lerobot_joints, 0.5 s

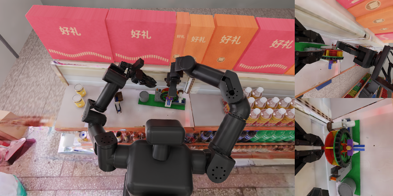R joints -134 -21 128 -87 -6 -28 59, 528 -70 149, 32 -2 -95, 7 100 1, 9. L joints -57 32 -29 -101 12 54 -82, 508 44 175, 2 -82 -58, -100 -2 0, 19. Camera -167 46 1088, 53 3 -85, 8 -100 1
{"right_j1.pos": -133.5, "right_j2.pos": -21.2, "right_j3.pos": 128.3, "right_j4.pos": -86.9, "right_j5.pos": -5.6, "right_j6.pos": -28.5, "right_j7.pos": 58.9, "right_grip.pos": 9, "left_j1.pos": -56.7, "left_j2.pos": 32.0, "left_j3.pos": -29.1, "left_j4.pos": -101.4, "left_j5.pos": 12.3, "left_j6.pos": 53.6, "left_j7.pos": -82.4, "left_grip.pos": 19}

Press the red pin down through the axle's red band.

{"right_j1.pos": -133.7, "right_j2.pos": -21.2, "right_j3.pos": 128.2, "right_j4.pos": -87.5, "right_j5.pos": -5.2, "right_j6.pos": -27.5, "right_j7.pos": 58.9, "right_grip.pos": 0, "left_j1.pos": -56.7, "left_j2.pos": 32.0, "left_j3.pos": -29.1, "left_j4.pos": -101.4, "left_j5.pos": 12.3, "left_j6.pos": 53.6, "left_j7.pos": -82.4, "left_grip.pos": 19}
